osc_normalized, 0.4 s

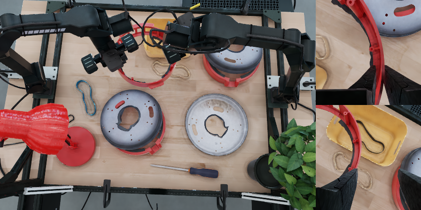R 116 -75 225, 43 13 -89, 46 -88 10, 47. L 56 163 152, -22 -21 -95, -50 86 -8, 8. Camera -273 17 1012, 22 0 -98, 3 -100 1

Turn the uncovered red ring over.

[0.272, -0.486, -0.248, -0.139, 0.374, -0.051, 0.21, 0.128, 0.484, -0.026, -0.017, -0.058, 0.614, 1.00]
